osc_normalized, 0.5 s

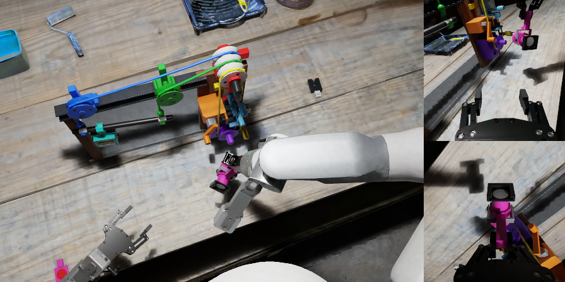R 382 -110 211, 34 10 -94, 62 72 31, 14. L 344 141 167, 53 -84 -13, -83 -49 -26, 55. Camera 119 34 1067, 37 -12 -92, -31 -95 0

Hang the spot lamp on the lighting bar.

[-0.018, 0.334, 0.068, 0.069, -0.018, -0.120, 1.00, 0.036, -0.184, 0.037, -0.111, -0.238, 0.078, -0.60]
